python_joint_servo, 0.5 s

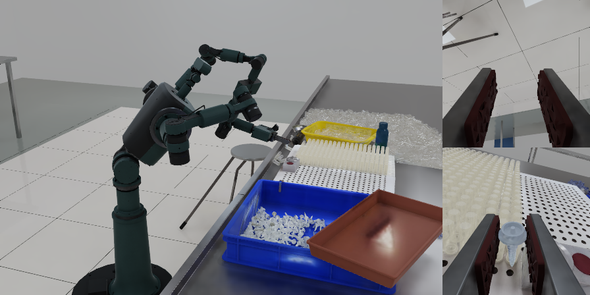R joints 46 111 136 81 53 -105 -49, 741 -153 135, 81 -54 -24, -50 -84 21, 14. L joints -84 81 47 -66 -138 109 23, 665 362 174, -30 34 -89, -82 -58 5, 23. Base. Camera 29 -2010 826, 21 92 -34, 98 -22 0
right.servo_j([0.796, 1.939, 2.380, 1.420, 0.925, -1.840, -0.854])
right.gripper.move(0.014)
left.servo_j([-1.473, 1.412, 0.824, -1.144, -2.403, 1.902, 0.400])
left.gripper.move(0.023)
base.move(0.000, 0.000, 0.000)

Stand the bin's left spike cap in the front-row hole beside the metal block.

right.servo_j([0.690, 1.921, 2.289, 1.344, 0.890, -1.793, -0.843])
right.gripper.move(0.010)
left.gripper.move(0.021)
base.move(0.000, 0.000, -0.001)
